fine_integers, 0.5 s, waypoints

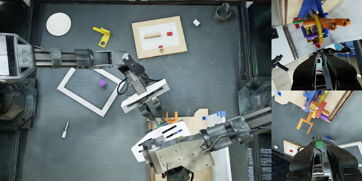R -95 -70 177, 28 -14 -95, -45 86 -26, 10. L -74 -70 153, -74 -52 -42, 44 -85 28, 9. Camera -122 3 857, 20 0 -98, 1 -100 0
-9490,-6982,17727,-7217,27924,-3005,1044,-7371,-7012,15323,22748,3438,-13220,930

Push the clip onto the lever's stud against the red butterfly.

-9502,-7005,17716,-7275,27898,-3025,440,-6405,-6160,15913,22734,3444,-13272,924
